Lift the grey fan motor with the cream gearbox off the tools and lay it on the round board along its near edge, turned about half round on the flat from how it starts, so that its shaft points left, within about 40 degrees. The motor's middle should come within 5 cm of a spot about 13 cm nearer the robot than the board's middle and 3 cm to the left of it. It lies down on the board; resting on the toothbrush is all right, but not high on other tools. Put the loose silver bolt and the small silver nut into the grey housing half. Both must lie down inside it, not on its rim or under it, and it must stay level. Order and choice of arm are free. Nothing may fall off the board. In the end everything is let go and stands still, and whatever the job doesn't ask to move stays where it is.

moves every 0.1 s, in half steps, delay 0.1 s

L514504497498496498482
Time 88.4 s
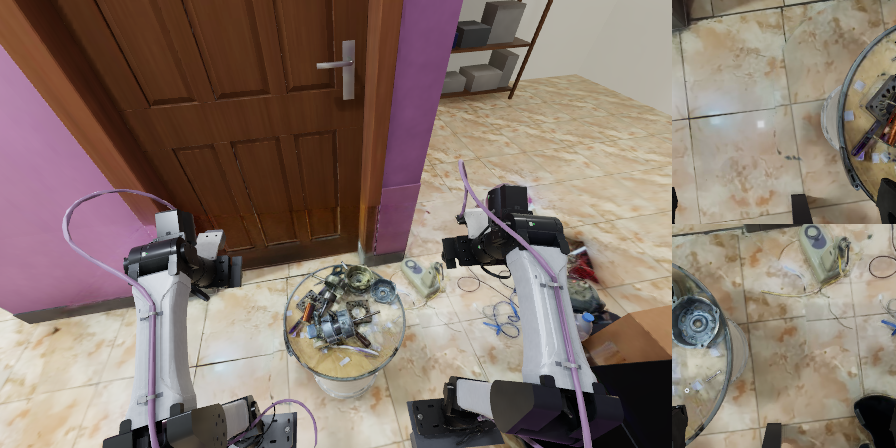C546 R571638353497588548600500507090 L424639342497589546600500506090

L529508492498492496482
L564518481497482488490
L590522470495472482500
L615526460494460477500
L625530457492448473500
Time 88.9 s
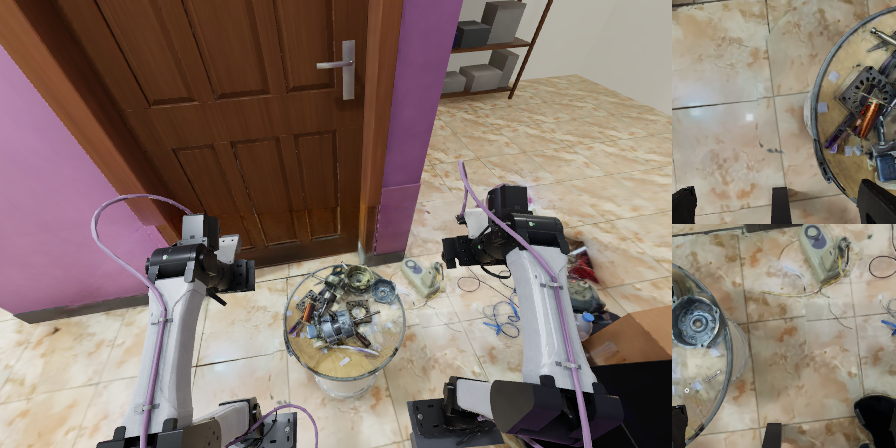C546 R571638353497588548600500507090 L437643340501590543599495509072

L628536453488440471500
L624540455488432471500
L619538457488428471500
L617540460488426471500
L619542469488426471500
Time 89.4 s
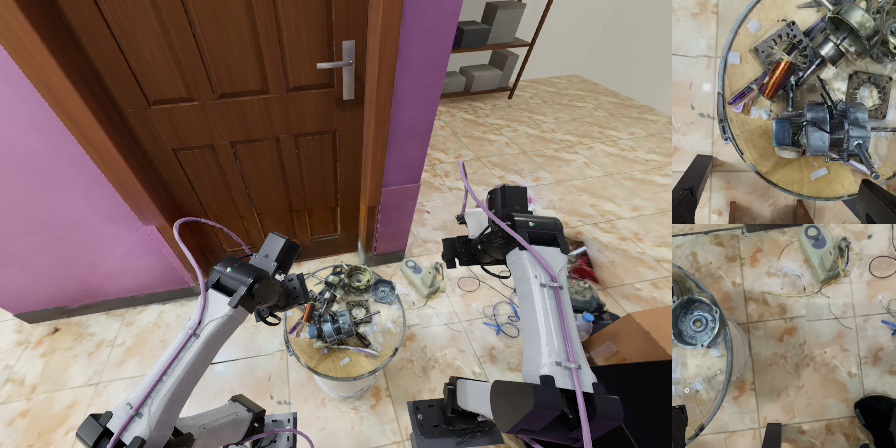C546 R571638353497588548600500507090 L467650330508593536593480530072

L622546471490428471500
L608552482492434475500
L591558493493440479500
L557570512497454486500
L534580527501466492500
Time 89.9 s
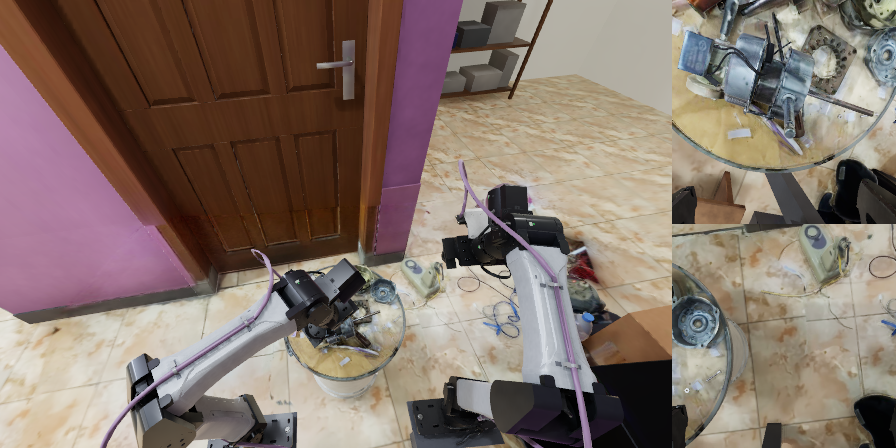C546 R571638353497588548600500507090 L492660324512594531576471558072

L516572529502478496500
L510556529504486498500
L504528524504492498500
L499512518504494500500
L493504512
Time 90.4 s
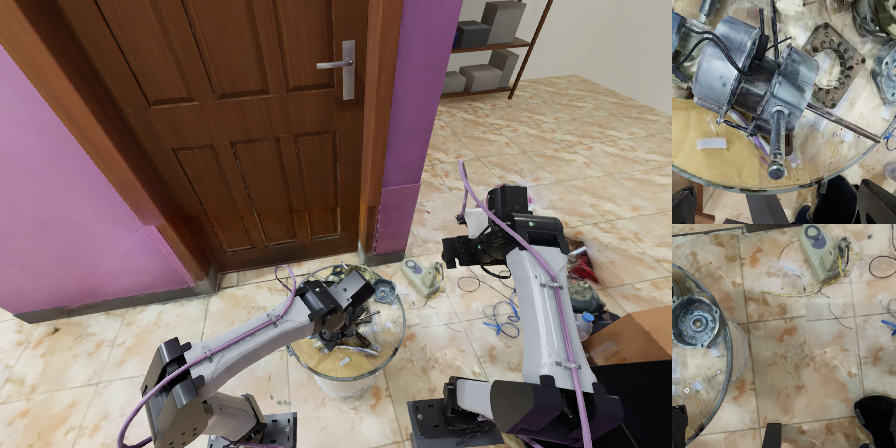C546 R571638353497588548600500507090 L497672327513594533568467566072

L490506505
L486508503500496506500
L486508501500496506500
L484510501497496508500
L484508499497496508500
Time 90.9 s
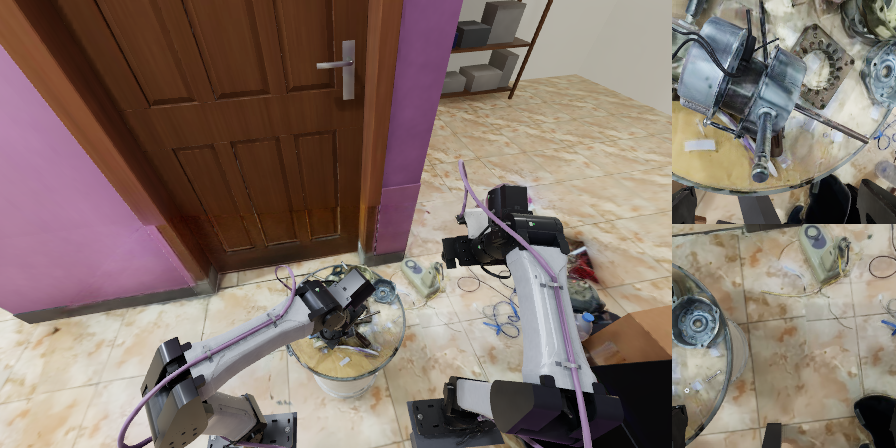C546 R571638353497588548600500507090 L498671328514593534568466565072

L484508499497496508500
L484508499497496508500
L484508499497496508500
L484508499497496508500
L484508499497496508500
L486506499500498506500
L490504499
L492502499
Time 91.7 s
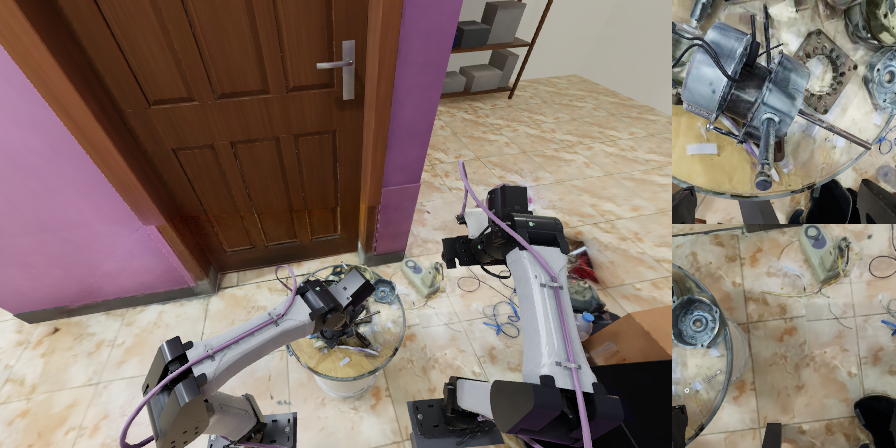C546 R571638353497588548600500507090 L497672328513593534567467566072

L494502498
L494502498
L494502498
L494502498
L494502498
L494502498
L494502498
L496502498
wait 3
L500512502
L500526506502500500500
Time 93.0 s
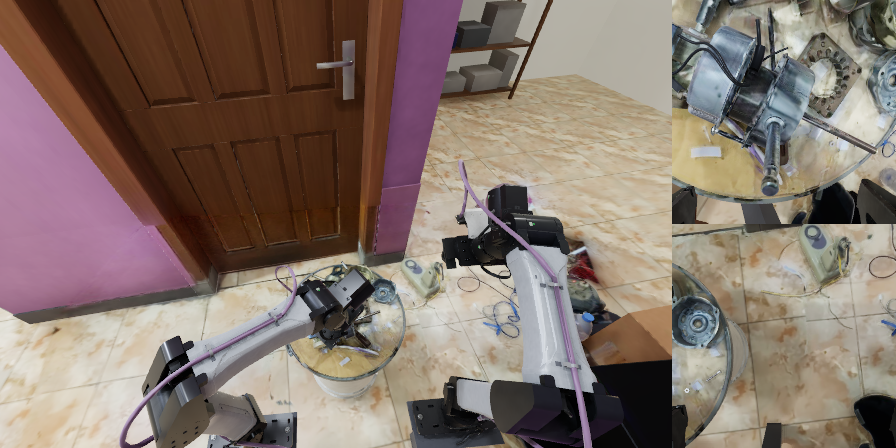C546 R571638353497588548600500507090 L496673328511593534567468566072

L501544514504500500469
L508552523506500498469
L516546529508500497483
L520538530508502495500
L518518525506502494460
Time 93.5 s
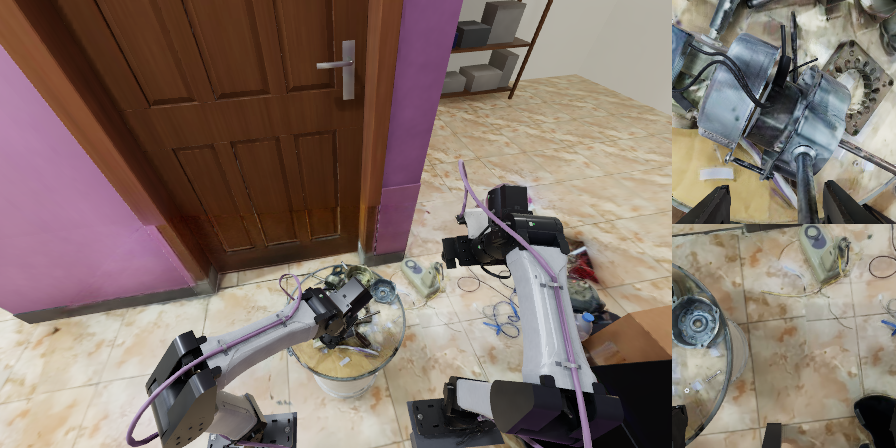C546 R571638353497588548600500507090 L494682329508594533568471568041

L517506519506502494460
L507504509502502500482
L502506504500502502489
L502506504500502502489
L502506504500502502489
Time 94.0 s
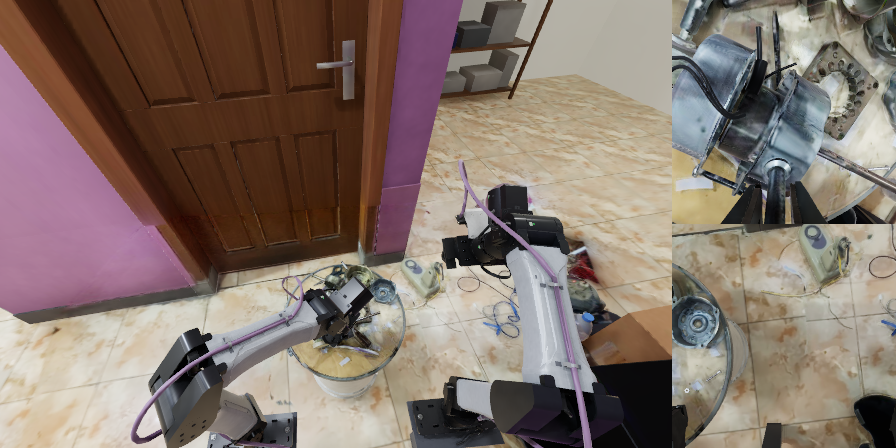C546 R571638353497588548600500507090 L496683331511593536567466566012

L502506504
L502506502
L502506502
L500506502
L500506502
L500506502
L500506502
L500506502
L500506502
L500506502
L500506502
L500506502
L500506502
L502494502
L504484502
L508454503
L512424503
L510410499502516500490
L510396499504532498490
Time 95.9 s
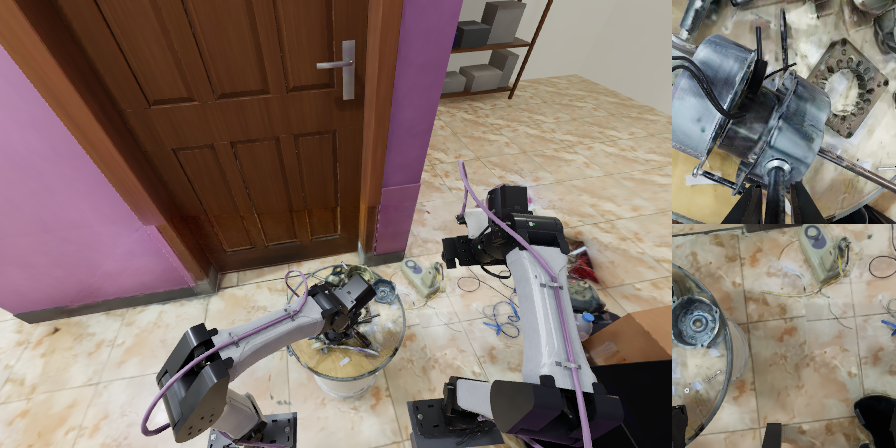C546 R571638353497588548600500507090 L496682330507595531569473567012

L508406501506548496490
L506414498506560494490
L499424492504576494490
L499424486504592494490
L499424482505602492490
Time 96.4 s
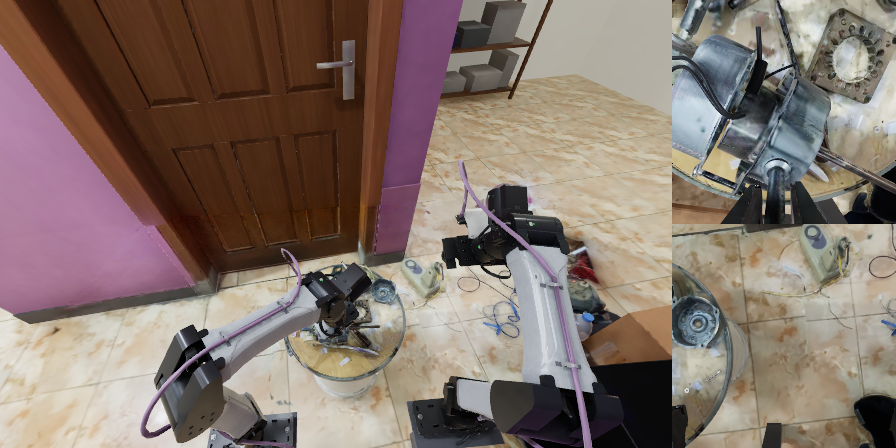C546 R571638353497588548600500507090 L492677328508598519590484541012

L501428482505610492490
L503432482505614490490
L505436484505616490490
L505442484507616488490
L507448484507616488490
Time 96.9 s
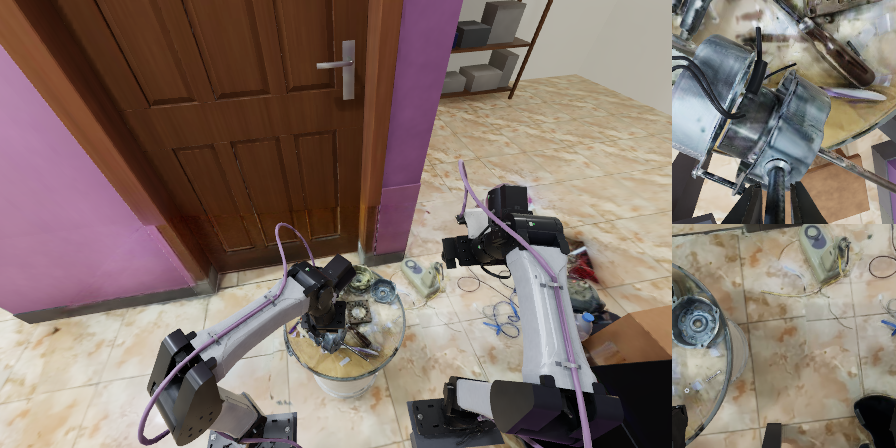C546 R571638353497588548600500507090 L488674323512599504598489486012

L509456487507616488490
L511458487507616490490
L515462489507614488490
L515462491509614487490
L517464491509614485490
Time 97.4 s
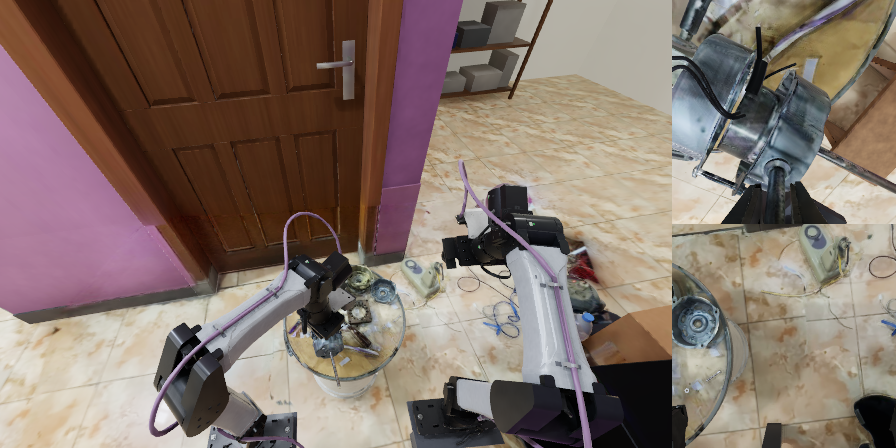C546 R571638353497588548600500507090 L486674320508599492568489427012

L517464491507614484490
L519466491507614482490
L519468491509612483490
L519470491509612483490
L519472489509614485490
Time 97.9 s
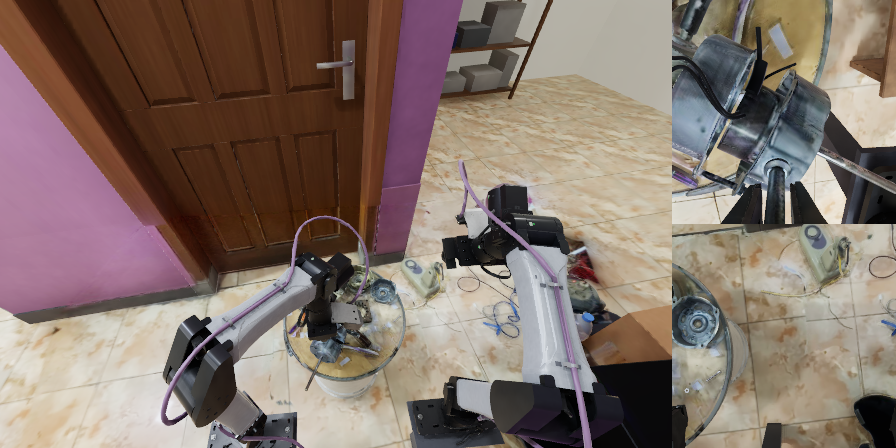C546 R571638353497588548600500507090 L484675319502599487508487401012

L519478489507614484490
L519480491505612486490
L519482489505606486490
L517486489505600486490
L517498489503586486490
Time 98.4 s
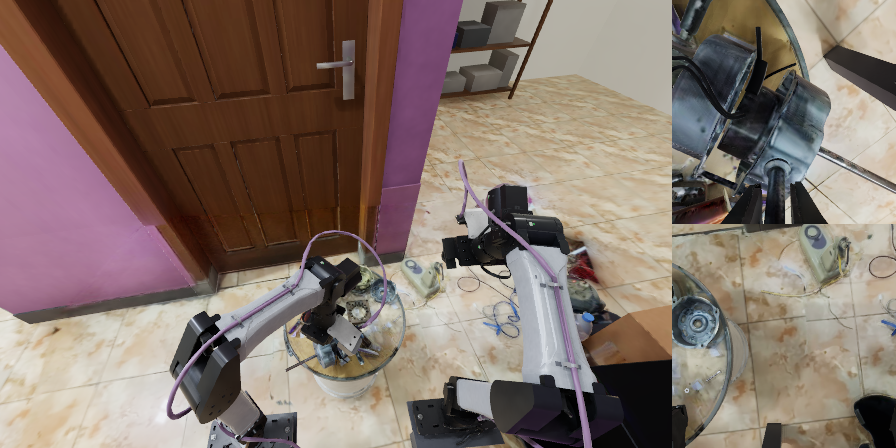C546 R571638353497588548600500507090 L485677318495599488445487418012

L515512489503576486490
L515518489501554488490
L519514491501536486490
L522500496503520486490
L524488498503512484490
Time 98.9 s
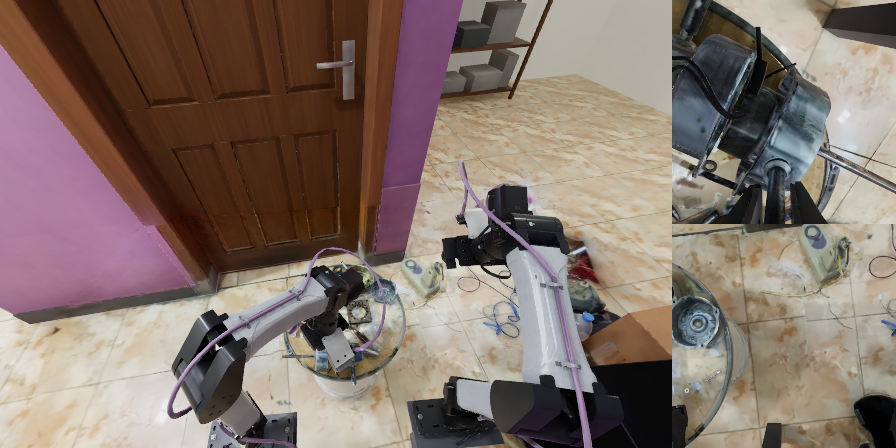C546 R571638353497588548600500507090 L484683316490599489419486444012

L522484496503506486490
L523484494501504486490
L521484493501502488490
L521484493501502488490
L521484493501500488490
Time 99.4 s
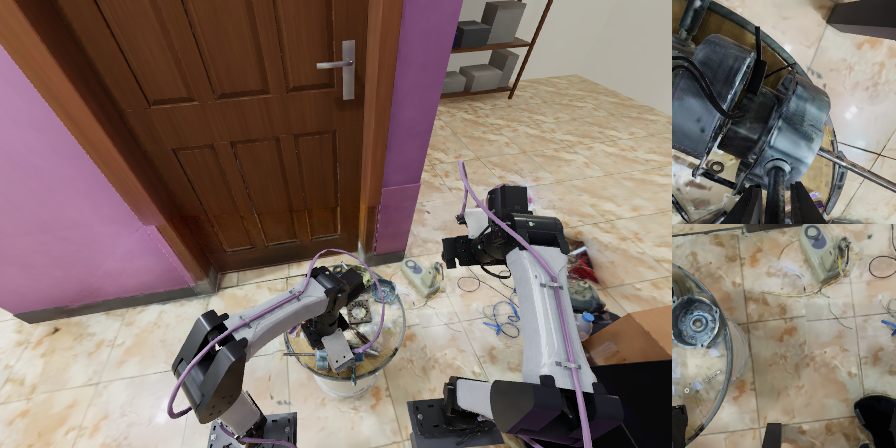C546 R571638353497588548600500507090 L484684317491599490416487447012

L521484493501500488490
L521484493501500488490
L521484493501500488490
L521484493501500488490
L521484493501500488490
L519484493501500488490
L511484493499498490490
L504484494500498494490
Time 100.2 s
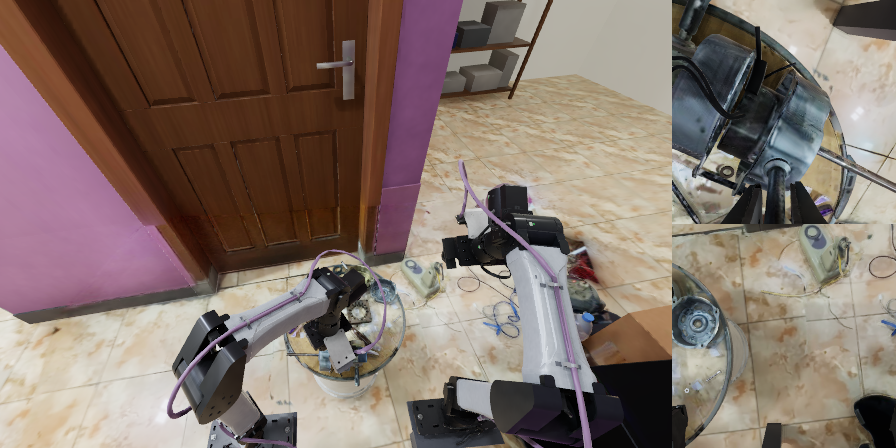C546 R571638353497588548600500507090 L486684317493599491415489448012

L502484496
L502486498
L502486498
L502486498
L502486498
L502486498
L502486498
L502488498
L500492498
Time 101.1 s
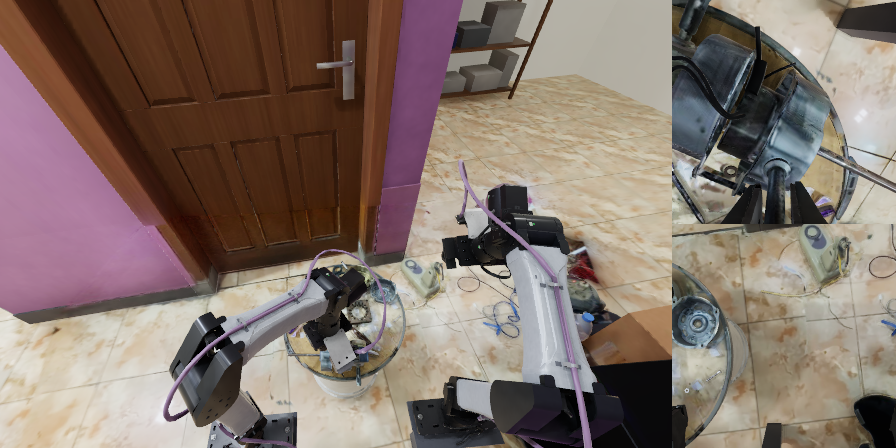C546 R571638353497588548600500507090 L487682316495600492416492447012

L500494498
L500494500
L500496500
L502496502
L502496502
L502496502
L502496502
L502496502
L502496502
L502496502
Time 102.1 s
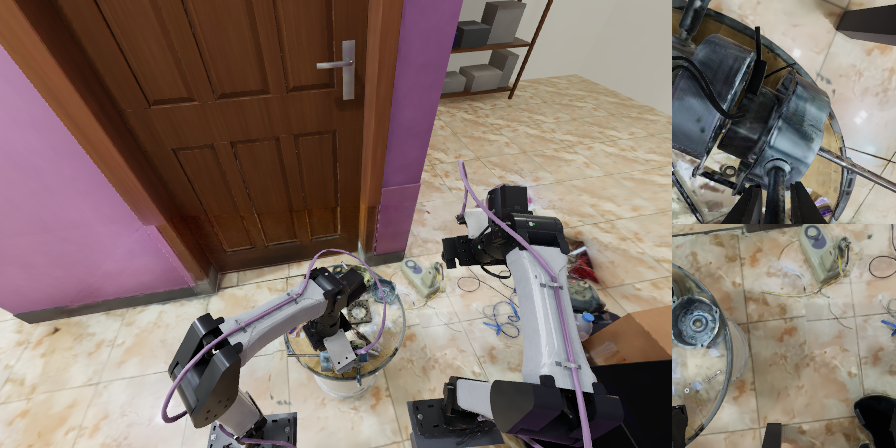C546 R571638353497588548600500507090 L486682316495599491416491447012

hold
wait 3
L500508500
L500514500
R494510500498490498460 L500524500
R490518499496478494460 L500532500
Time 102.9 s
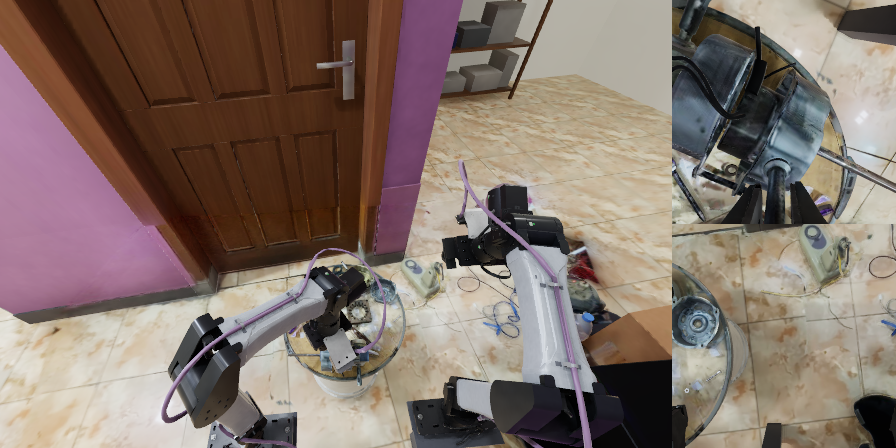C546 R571638353497588548600500507081 L487682316496600491416492447012

R478538496495454488460 L500538500
R468552496493434483471 L498542498
R458564495491416479480 L498534498
R450564496492404475494 L498530500
R444568498492396475500 L498524500498500500534
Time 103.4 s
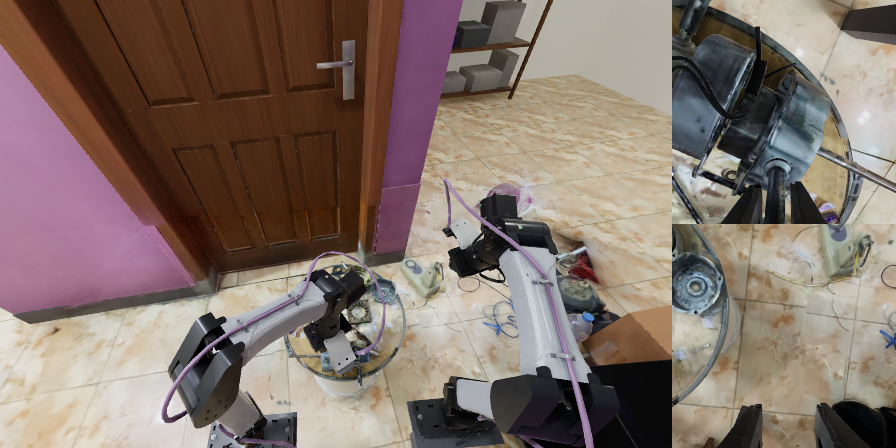C546 R568647352492591541593493535023 L487684316496600492416493447012

R446572498492392475500 L498524498498500500534
R448574496490394475500 L494524498498500502525
R450570494492394475500 L490526497498500506500
R448570494490394477500 L488514499497500508500
R453574491490394475500 L490498501497500508500
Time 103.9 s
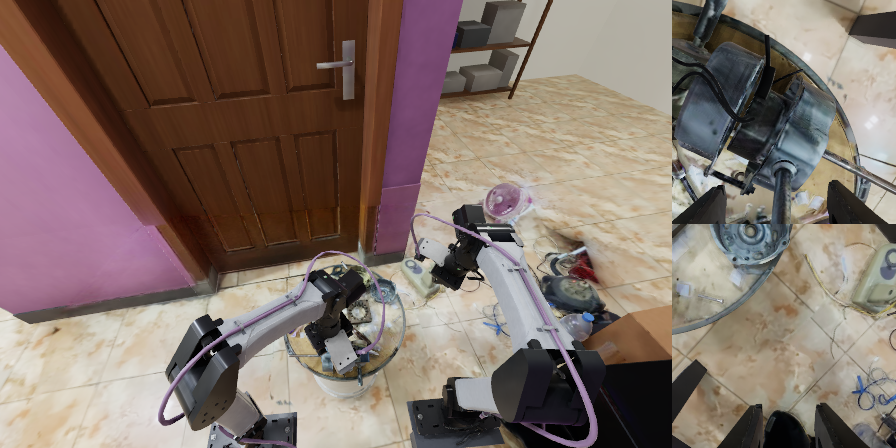C546 R559661351485595526553486583023 L488684316500600492415496447045

R455576489488394475500 L490456505497502510500
R459578485488396473500 L489420507497502510500
R463578487488398471500 L473408506497492510500
R465580485488398471500 L452416501495482512500
R469582486488406473500 L408454503499454510500
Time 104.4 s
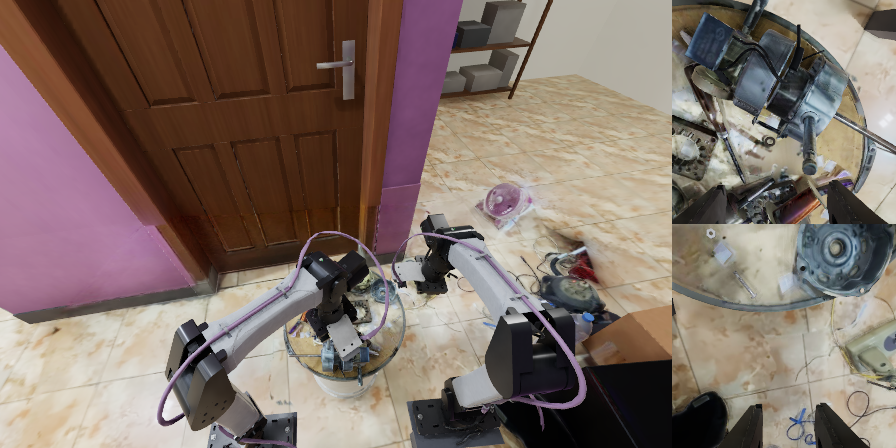C546 R550675352488599511492488599023 L491667320505600497416503446045

R475582484488414475500 L379482509504432506500
R483582485489428479500 L362506516510414501500
R487584487491440481500 L362522522512406499500
R495586490493458487500 L376532529512410497500
R499588490495474490500 L389532540514414497500
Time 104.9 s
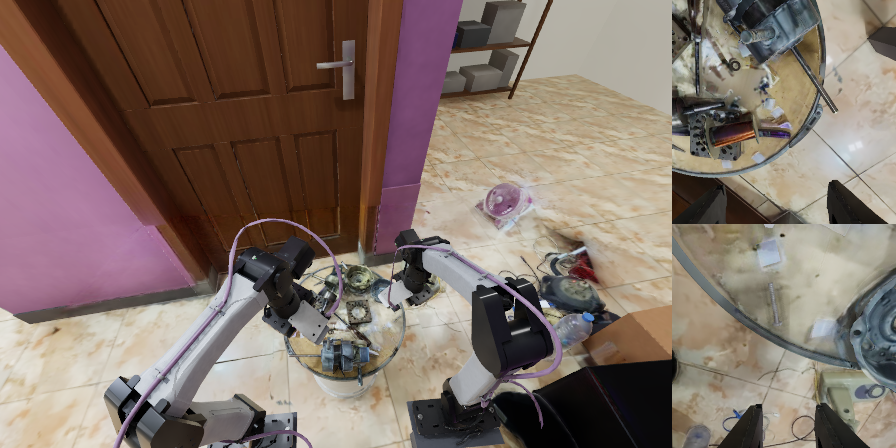C546 R545692351497600502448497585023 L468657321512599509451514414045

R501574492496484494500 L419532538510434499500
R499562492496490496500 L443532534506452500500
R496536496498492498500 L468534526502474504500
R499520492496494498500 L480536521498484506500
R499510486494494496500 L489536517496492506500
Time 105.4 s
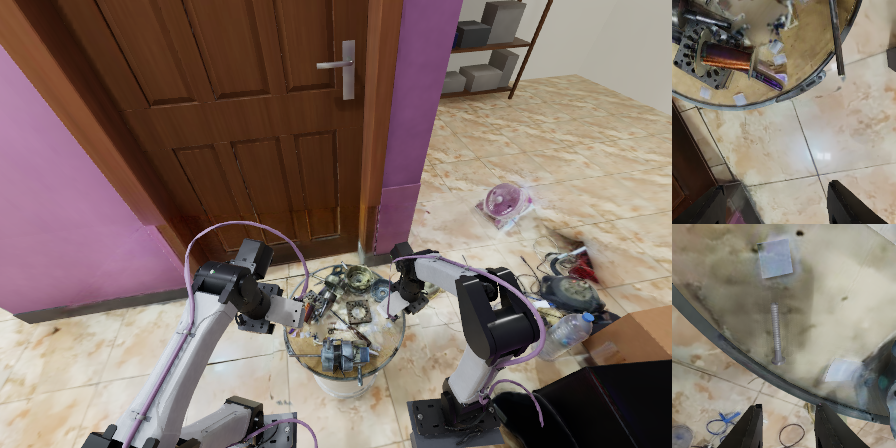C546 R545704352499600503442497581023 L455657324511597521485522404045

R501508480492494495500 L489536515495494508500
R502508478490494495500 L489536515495494508500
R502508476488494495500 L489536513495494508500
R504508474488494495500 L489536513493496508500
R504508474488496495500 L489536513493496508500
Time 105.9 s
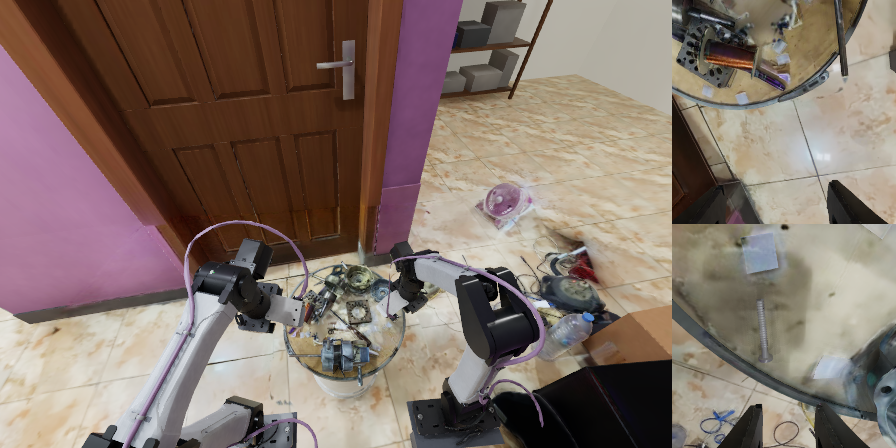C546 R544704353498600504442496581023 L455657325511597521486523404045

R504508474488496495500 L489536513493496508500
R504508474488496495500 L489536513493496508500
R504508474488496495500 L489536513493496508500
R504508474488496495500 L489536513493496508500
R504508474488496495500 L489530511495496508500
R504508476488496495500 L491520511498498506500
R504506478490496497500 L493508508
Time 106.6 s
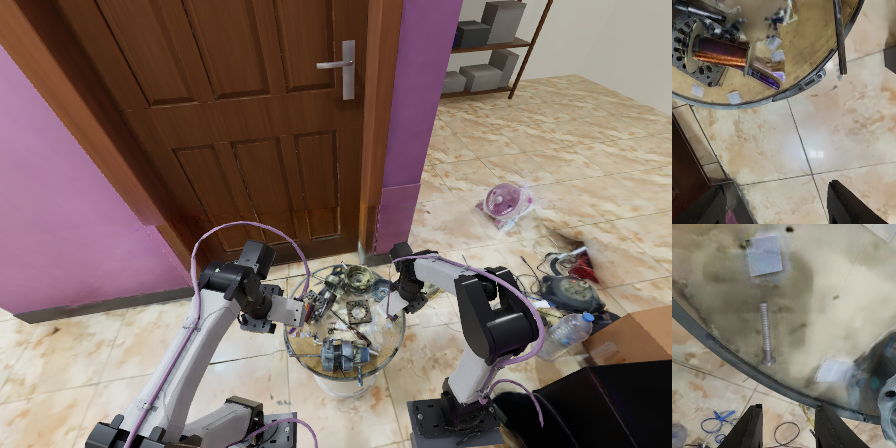C546 R544704352499600503441497581023 L454660325509598519486520403045

R503504484494498498500 L496504504
R503502488 L496504502
R503500490 L496504502
R501500492 L496504502
R501500492 L496504502
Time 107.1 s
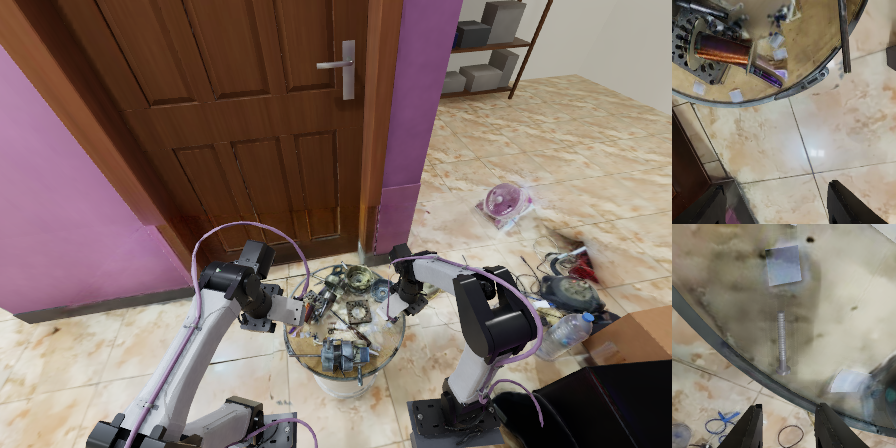C546 R545705350500600501440499580023 L454660326509598519487520403045

R501500492 L496504502
R501500492 L496504502
R500498494 L498504502
R503498492
R502498494
R502498494
R502498494
R502498494
R502498494
R502498494
R502498494
R502498496
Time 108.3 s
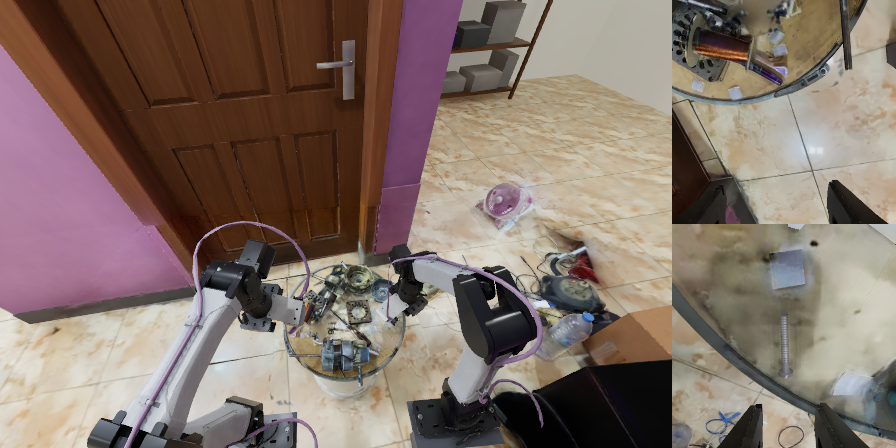C546 R545705350500600500440500580023 L454661326508598519487520403045

hold
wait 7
R488504495
R479512488
R473522484
R473530488
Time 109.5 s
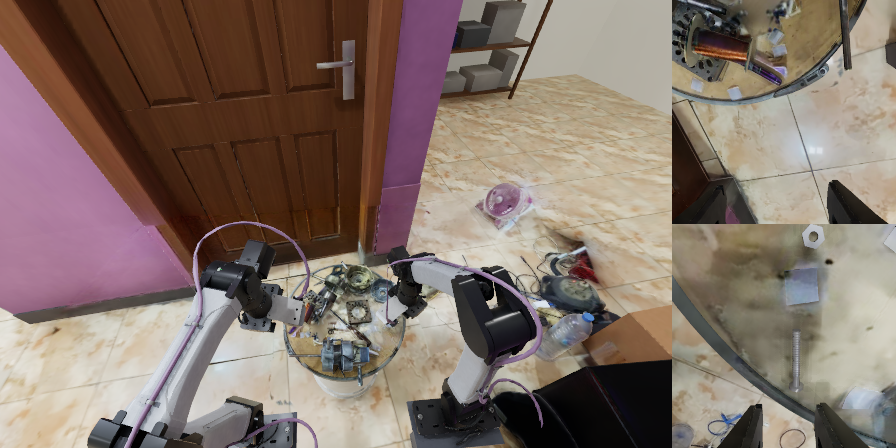C546 R543706347501600498438502579023 L454661326508598519487520403045

R482532501504506502500
R487532507504506502500
R491526511504506502500
R493520510
R493514508502504502478
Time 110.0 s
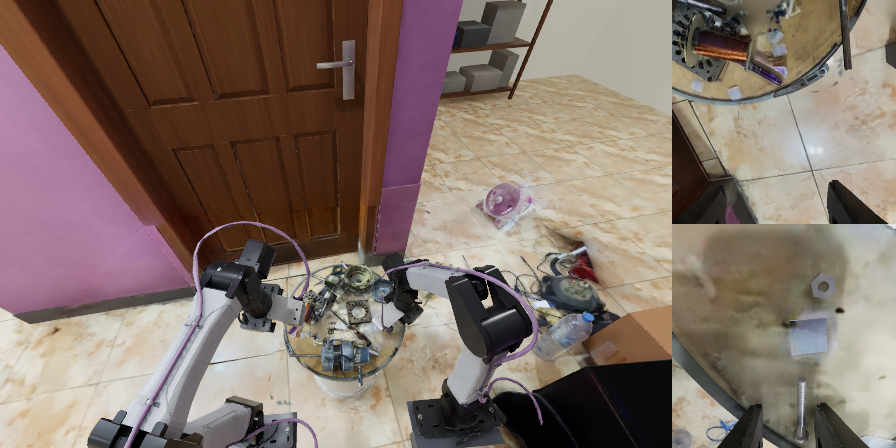C546 R541710346501600499439501579023 L454661326508598519487520403045

R494512506502504502478
R496512504500504500493
R496512504
R496512502
R496512502
R496494504
R496478504
R491450517
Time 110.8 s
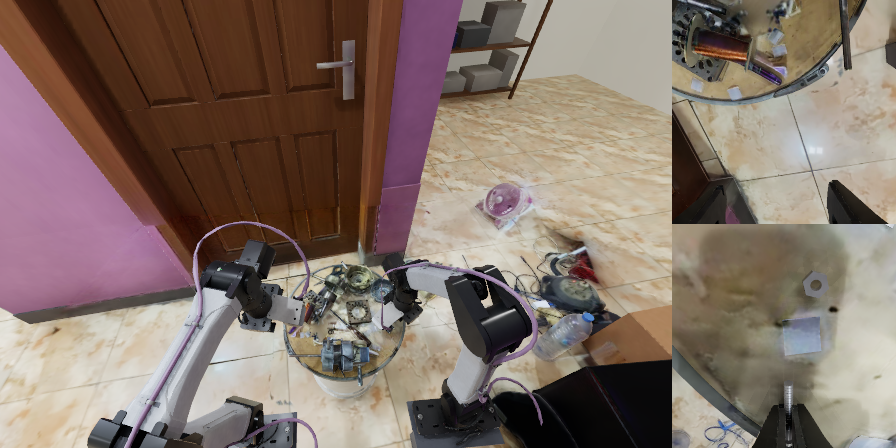C546 R541710346501600499439502579003 L454661326508598519487520403045

R484424533
R481422541
R484434533
R493464510
R496484496494504500499
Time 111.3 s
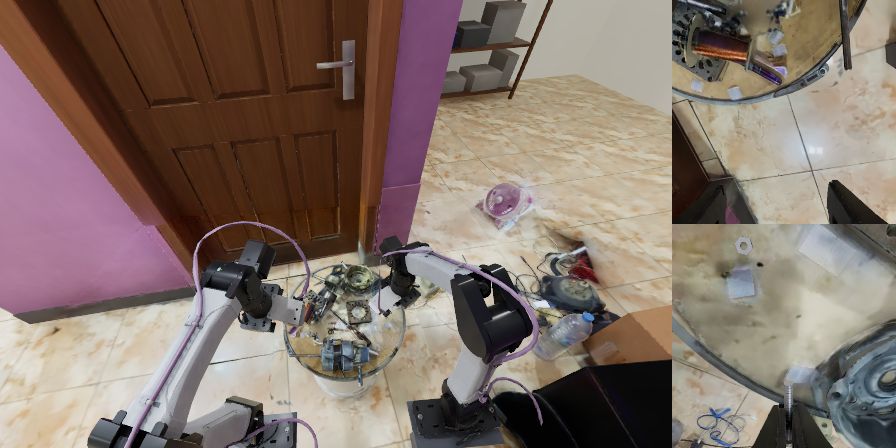C546 R538698353500600502439499579003 L454661326508598519487520403045

R499498492494504500499
R496500496
R496500500
R494500502
R494500504
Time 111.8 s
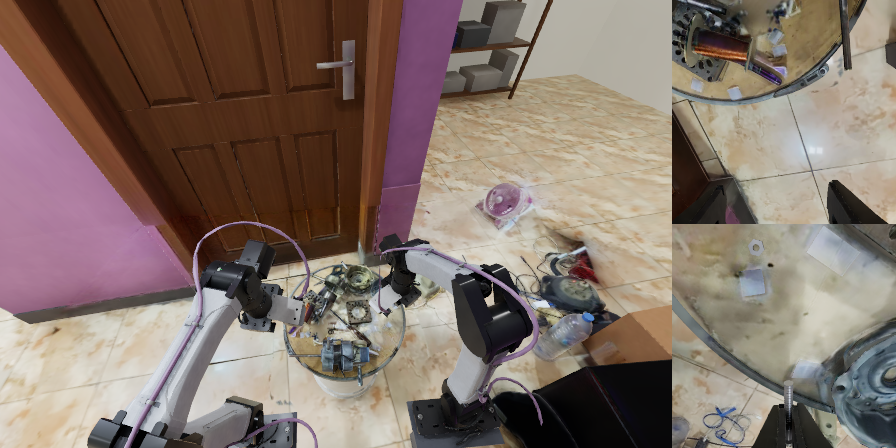C546 R539697352501600499439501579003 L454661326508598519487520403045

R494500504
R494500504
R494500504
R494500504
R494500504
R494500504
R496500504
R496502502
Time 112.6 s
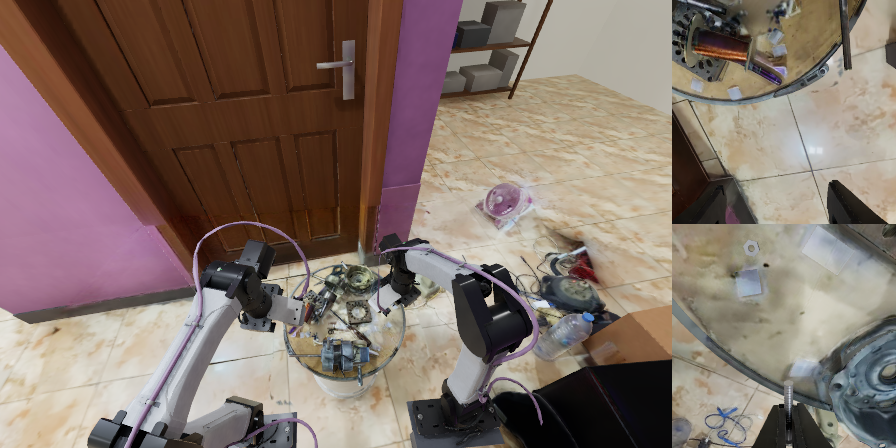C546 R539696353501600500440501580003 L454661326508598519487520403045

R498504500
R498504498
hold
R496504504500512500499
R493504508500526500499
R489504515500550500499
R486504523500570500499
